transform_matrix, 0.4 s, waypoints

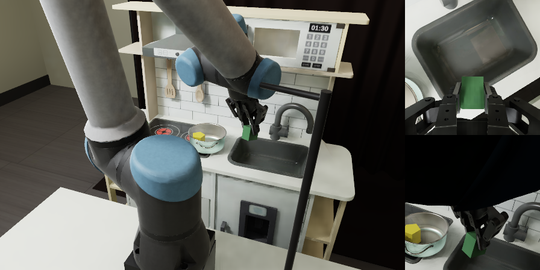R 381 -65 116, 19 -21 -96, -49 -87 9, 25. Camera -379 -203 520, 82 30 -49, 35 -94 1
matrix: 0.851 -0.490 0.188 0.381 -0.453 -0.866 -0.211 -0.065 0.267 0.094 -0.959 0.116; gripper: 0.025

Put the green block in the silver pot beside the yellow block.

matrix: 0.784 -0.490 0.381 0.417 -0.428 -0.872 -0.239 0.035 0.449 0.025 -0.893 0.109; gripper: 0.000
